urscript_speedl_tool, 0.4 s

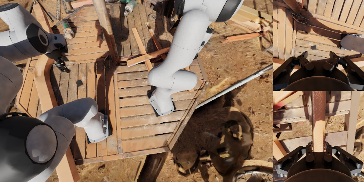R 473 838 623, 1 100 0, 100 -1 -2, 44. L -430 558 378, 1 100 -3, 36 -3 -93, 85. Camera 864, 0 94 35, 100 0 0

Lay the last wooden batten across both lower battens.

speedl(in_tool([0.001, -0.001, -0.032, 0.00, 0.00, 0.00]), a=5) # right
rq_move(242) # right
speedl(in_tool([0.000, 0.000, 0.000, 0.00, 0.00, 0.00]), a=5) # left
rq_move(0) # left
